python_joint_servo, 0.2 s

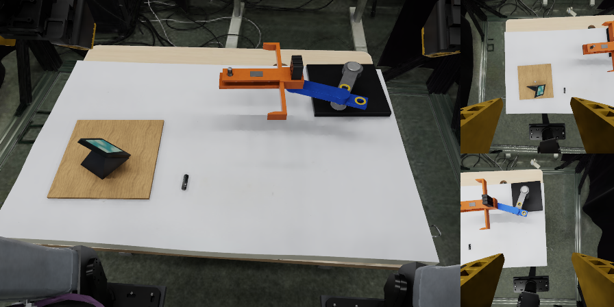R joints -14 78 97 -84 -5 -11, 272 -282 297, 44 -2 -90, -3 -100 0, 93. L joints 12 77 97 -83 5 12, 273 272 302, 46 1 -89, -2 -100 -2, 93. Camera -85 -3 556, 58 6 -81, 6 -100 -3
right.servo_j([-0.241, 1.354, 1.699, -1.466, -0.092, -0.191])
right.gripper.move(0.093)
left.servo_j([0.208, 1.339, 1.699, -1.456, 0.087, 0.212])
left.gripper.move(0.093)

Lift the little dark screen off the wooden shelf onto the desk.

right.servo_j([-0.204, 1.338, 1.676, -1.455, -0.094, -0.190])
right.gripper.move(0.082)
left.servo_j([0.264, 1.332, 1.696, -1.465, 0.116, 0.266])
left.gripper.move(0.080)
